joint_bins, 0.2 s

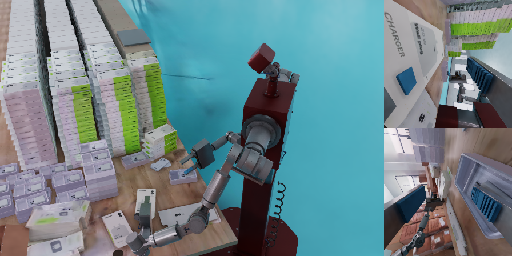R joints 100 -94 39 79 13 -16 -98, 361 35 74, 58 76 -29, -17 -23 -96, 74. L joints -109 -64 91 -39 -111 85 27, 427 336 67, 39 -91 -15, 6 -14 99, 66. Torso joints 122. Base. Head 0 54. Camera -190 1426 1339, 28 -77 -56, -94 -34 0

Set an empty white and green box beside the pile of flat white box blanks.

122 133 128 136 127 128 128 255 133 129 128 115 127 124 121 214 128 128 128 128 128 128
